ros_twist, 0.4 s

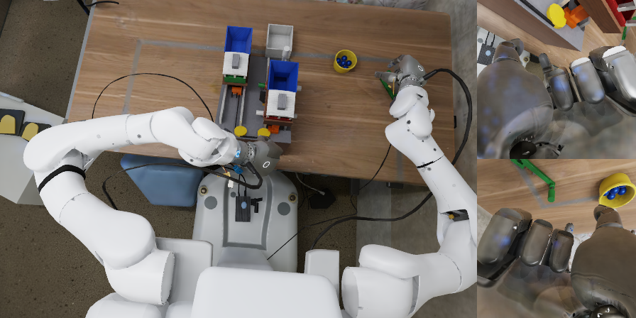R 616 -393 159, 27 19 -95, -58 81 -1, 37, tips -64 -137 237, -61 -186 238, -29 -143 139, -8 -144 134, 11 -149 126. L 292 16 217, 56 13 -82, -2 -99 -17, 28, tips -64 148 220, -63 185 221, -33 153 124, -12 156 120, 8 161 112. Camera 107 43 1037, 20 2 -98, 8 -100 0

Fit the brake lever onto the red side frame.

right_twist: {linear: {x: 0.049, y: -0.079, z: -0.074}, angular: {x: -0.16, y: 0.10, z: -0.20}}
right_gripper: {position: 0.036}
right_thumb: {thumb_x: 0.000, thumb_y: 0.000, thumb_z: 0.000}
right_index: {index_x: 0.000, index_y: 0.000, index_z: 0.000}
right_middle: {middle_x: 0.000, middle_y: 0.000, middle_z: 0.000}
right_ring: {ring_x: 0.000, ring_y: 0.000, ring_z: 0.000}
right_little: {little_x: 0.000, little_y: 0.000, little_z: 0.000}
left_twist: {linear: {x: 0.000, y: 0.000, z: 0.000}, angular: {x: 0.00, y: 0.00, z: 0.00}}
left_gripper: {position: 0.030}
left_thumb: {thumb_x: 0.000, thumb_y: 0.000, thumb_z: 0.000}
left_index: {index_x: 0.000, index_y: 0.000, index_z: 0.000}
left_middle: {middle_x: 0.000, middle_y: 0.000, middle_z: 0.000}
left_ring: {ring_x: 0.000, ring_y: 0.000, ring_z: 0.000}
left_little: {little_x: 0.000, little_y: 0.000, little_z: 0.000}
